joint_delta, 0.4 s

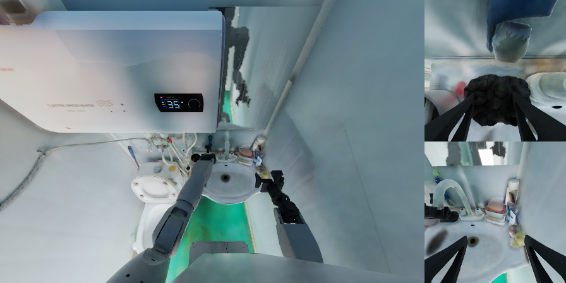R joints 30 -3 -2 125 -5 -26 1, 452 -233 401, 93 3 -36, 2 -100 -3, 89. L joints 21 2 -22 -57 25 35 -20, 716 94 180, 63 0 -78, -1 -100 -1, 60. Torso joints -170. Base. Camera 156 59 1021, 66 0 -75, 0 -100 0

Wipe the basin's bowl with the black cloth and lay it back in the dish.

L502501502507504499507501 B500500500
